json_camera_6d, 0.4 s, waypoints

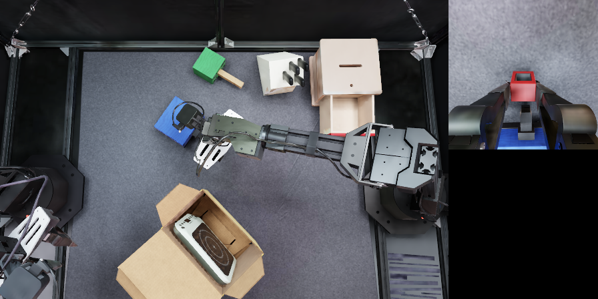R -10 -7 832, 0 15 99, -57 81 -13, 27. L -313 206 603, 37 40 84, 57 -81 14, 41. Camera 857, 0 -14 -99
{"right": {"position": [-0.010, -0.007, 0.832], "rotation": [0.822, 0.563, -0.085, -0.569, 0.812, -0.130], "gripper": 0.027}, "left": {"position": [-0.313, 0.206, 0.603], "rotation": [-0.733, -0.426, 0.530, 0.571, -0.809, 0.140], "gripper": 0.041}}

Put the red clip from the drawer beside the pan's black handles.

{"right": {"position": [-0.011, -0.007, 0.828], "rotation": [0.827, 0.558, -0.066, -0.562, 0.816, -0.135], "gripper": 0.000}, "left": {"position": [-0.309, 0.204, 0.609], "rotation": [-0.746, -0.430, 0.509, 0.563, -0.815, 0.137], "gripper": 0.041}}
